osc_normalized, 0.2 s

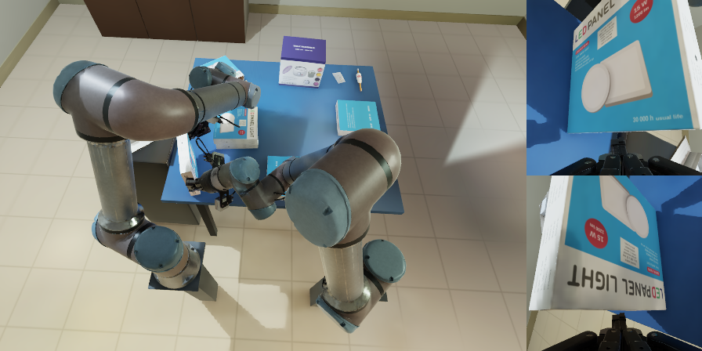R 248 281 95, 14 67 -73, 20 -74 -64, 0. L 458 338 95, -46 52 -72, -20 73 65, 0. Camera -189 28 986, 49 1 -87, 5 -100 2

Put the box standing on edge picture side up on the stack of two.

[0.011, 0.003, -0.004, 0.000, 0.000, 0.000, 0.99, -0.011, -0.003, -0.004, 0.000, 0.000, 0.000, 1.00]
